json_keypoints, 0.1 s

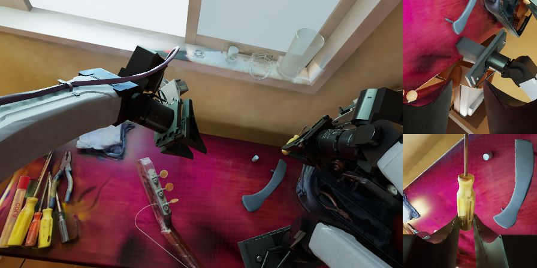R 208 -345 208, 51 -2 -86, -76 -48 -44, 16. L 249 -107 226, -22 -76 -61, -16 -59 79, 39. Camera 57 5 686, 43 -26 -87, -28 -95 15
{"right": {"points": [146.4, -342.8, 311.2, 221.6, -336.7, 216.1, 194.1, -354.2, 200.1]}, "left": {"points": [275.6, -16.6, 299.9, 244.0, -124.8, 249.5, 253.4, -89.9, 203.0]}}

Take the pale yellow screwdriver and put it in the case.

{"right": {"points": [136.1, -394.5, 315.3, 188.7, -425.9, 211.7, 170.1, -427.0, 204.5]}, "left": {"points": [269.8, -6.1, 312.6, 236.0, -115.8, 266.5, 247.2, -82.6, 218.1]}}
